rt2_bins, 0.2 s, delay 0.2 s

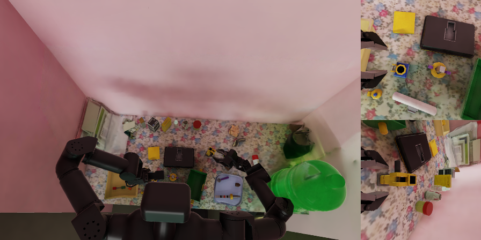R 416 -259 76, 43 75 -51, 87 -49 1, 44. L 252 150 115, 22 -13 -97, -96 -18 -20, 40. Camera 65 -43 1399, 40 2 -92, 6 -100 1

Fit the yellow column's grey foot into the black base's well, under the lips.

0 128 128 128 128 128 128 150 115 130 124 145 132 107 162
